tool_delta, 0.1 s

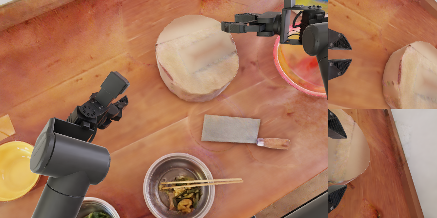R 207 736 562, -76 49 42, 63 43 65, 83. L -128 744 303, 23 77 59, 77 23 -59, 18. Camera 893, 0 94 34, 100 0 0

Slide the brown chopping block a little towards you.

R512502511499500502501 L505504506499500502498
